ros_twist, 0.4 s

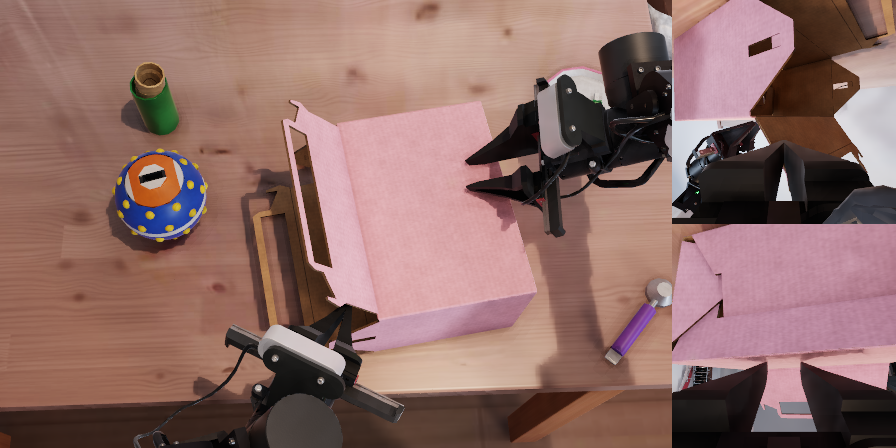R 363 -138 135, 5 83 -56, -100 9 4, 29. L 213 9 153, 83 -43 -35, 47 88 3, 0. Camera -2 29 885, 39 -2 -92, -4 -100 0

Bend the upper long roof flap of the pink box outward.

right_twist: {linear: {x: 0.000, y: 0.001, z: 0.008}, angular: {x: 0.00, y: -0.01, z: -0.01}}
right_gripper: {position: 0.030}
left_twist: {linear: {x: 0.008, y: -0.041, z: 0.013}, angular: {x: 0.01, y: 0.01, z: 0.00}}
left_gripper: {position: 0.000}
